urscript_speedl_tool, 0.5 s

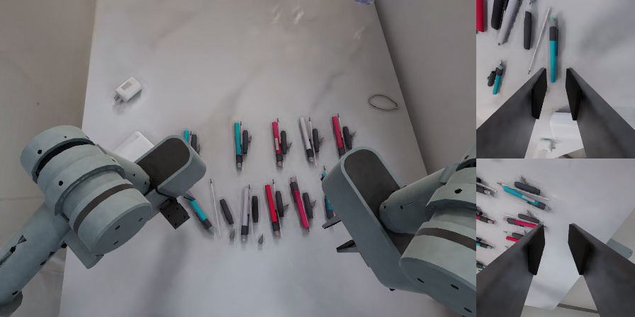R 165 477 54, 0 100 0, 46 0 -89, 32. L -94 528 120, 14 98 11, -78 18 -60, 26. Camera 580, 2 94 35, 100 -2 0

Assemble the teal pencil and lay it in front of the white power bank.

speedl(in_tool([-0.049, -0.093, 0.059, -0.02, -0.03, -1.44]), a=5) # right
rq_move(203) # right
speedl(in_tool([0.001, -0.010, 0.029, 0.01, 0.02, 0.08]), a=5) # left
rq_move(184) # left
